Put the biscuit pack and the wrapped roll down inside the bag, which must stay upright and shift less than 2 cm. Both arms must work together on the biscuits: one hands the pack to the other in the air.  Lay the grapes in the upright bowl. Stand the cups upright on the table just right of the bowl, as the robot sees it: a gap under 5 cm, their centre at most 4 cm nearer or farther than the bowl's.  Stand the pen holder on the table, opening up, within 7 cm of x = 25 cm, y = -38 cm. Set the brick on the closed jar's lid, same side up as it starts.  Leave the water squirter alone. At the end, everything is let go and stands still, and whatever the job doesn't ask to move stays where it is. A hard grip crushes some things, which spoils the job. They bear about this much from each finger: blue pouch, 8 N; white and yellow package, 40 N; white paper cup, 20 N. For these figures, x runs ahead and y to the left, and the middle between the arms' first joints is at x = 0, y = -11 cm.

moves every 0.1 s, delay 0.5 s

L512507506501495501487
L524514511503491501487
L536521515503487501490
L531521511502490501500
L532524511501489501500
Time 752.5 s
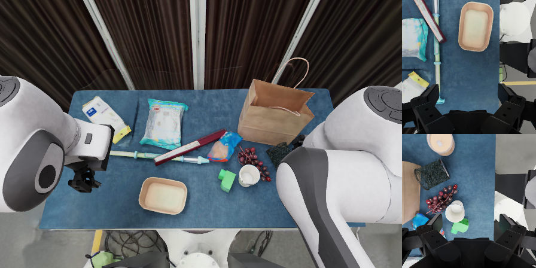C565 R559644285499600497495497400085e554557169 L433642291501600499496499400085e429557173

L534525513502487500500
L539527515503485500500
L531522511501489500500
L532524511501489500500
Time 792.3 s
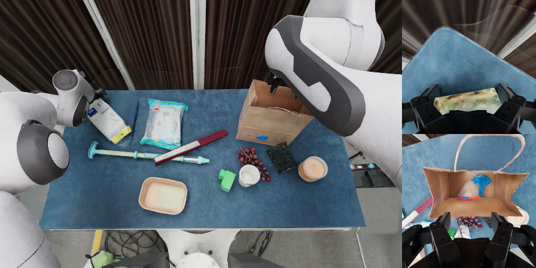C565 R561639345500600500597500477061e556552227 L376716388478591534583499556085e410593278

hold
hold
hold
hold
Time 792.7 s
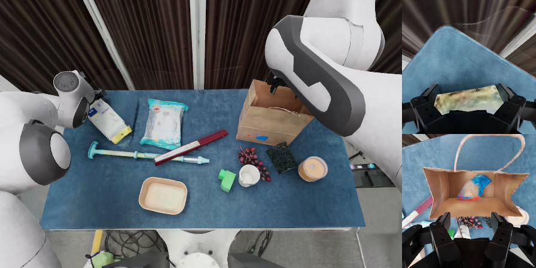C565 R561639345500600500597500477061e556552227 L376715387477591534582499557085e411592277

hold
hold
hold
hold
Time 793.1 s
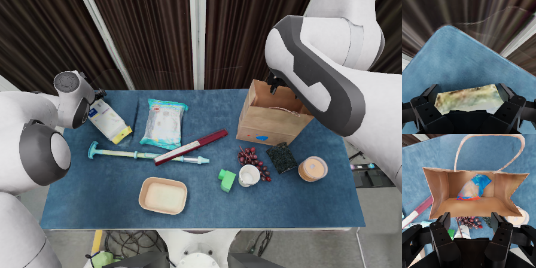C565 R561639345500600500597500477061e556552227 L377714386476591535582500557085e411591277

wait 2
L499501501500501500470
L499501501500501500470
L499501501500500500473
L499502500500500500479
L501480499498500499479
L503457498497500499479
L503458498497500499490
L504463497497500498490
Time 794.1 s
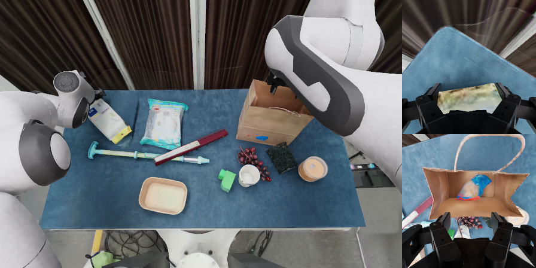C565 R561639345500600500597500477061e556552227 L377714386476591535582500557077e412591277

L505477495497500498490
L506490493497501498490
L506496493497501497490
L506497493498501497490
L504495495
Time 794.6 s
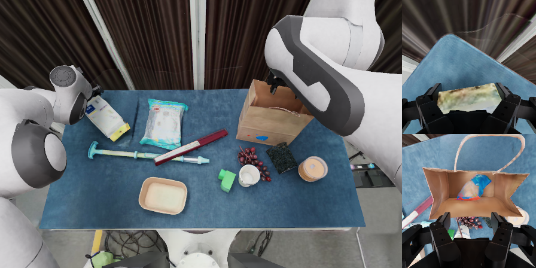C565 R561639345500600500597500477061e556552227 L376707387476591534582500557077e411588275

L502494497
L501494498
L501496500
hold
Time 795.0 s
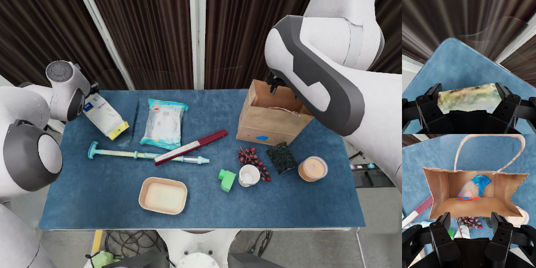C565 R561639345500600500597500477061e556552227 L376705387476591533582501557077e411586274

hold
L500503500
L499502501
L499502501
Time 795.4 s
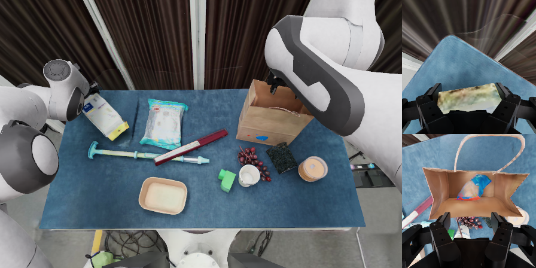C565 R561639345500600500597500477061e556552227 L377703386478592533583500556077e411584273

L499501502
L499501502
L499501502
L499501502
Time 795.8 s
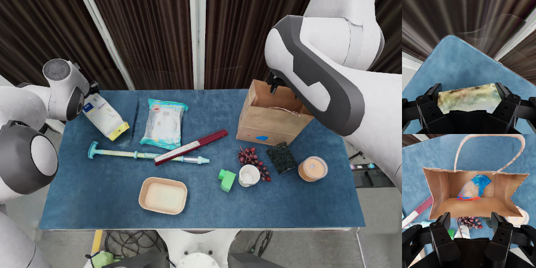C565 R561639345500600500597500477061e556552227 L377703385478592532583500556077e411584272

L499501502
L499501502
L499501502
L499501502
L499501502
L499501502
L499501502
L499501502
L499501502
L499500502
L499500502
L499500502
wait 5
R489497497502503503515 L512491495496499499490
R478494494504506506515 L524483490492499497490
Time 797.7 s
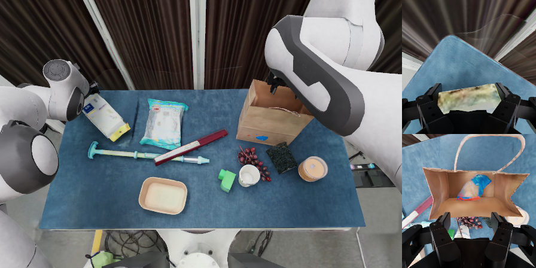C565 R561639345500600500597500477061e556552227 L377703386478592533583500556076e411584273

R469491490505509508512 L535475484488499495490
R473491490505509507500 L532475485490500495490
R470491487506510508500 L535473481489500495490
R467492485507511509500 L537476476488500495490
R463492484508512511500 L542478471486500494490
R469494485507510509500 L535482475488501495490
